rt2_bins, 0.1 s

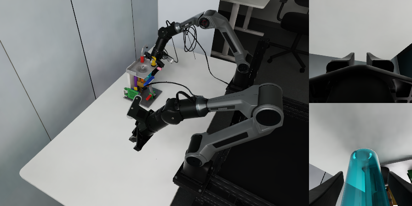R 485 -180 66, 19 46 -87, -92 38 0, 76. L 225 342 190, 60 10 -80, -25 97 -6, 23. Camera -106 758 851, 37 -63 -69, -86 -51 0

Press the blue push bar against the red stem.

0 127 126 131 128 128 128 63 136 112 132 118 122 124 198
